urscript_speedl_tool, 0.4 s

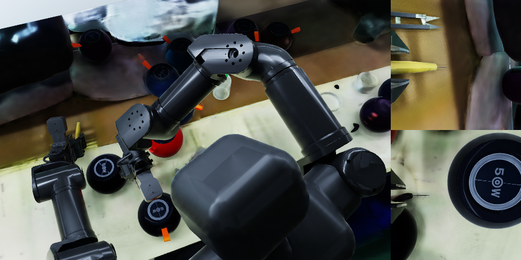R -182 929 375, -12 99 5, -87 -8 -48, 16. L -420 1002 545, -10 62 78, 99 0 13, 33. Camera 1020, 0 87 50, 100 0 0

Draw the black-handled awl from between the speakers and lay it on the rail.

speedl(in_tool([-0.004, 0.002, 0.132, -0.01, 0.04, -0.01]), a=5) # right
rq_move(218) # right
speedl(in_tool([0.044, -0.013, -0.111, 0.02, 0.01, 0.01]), a=5) # left
rq_move(160) # left
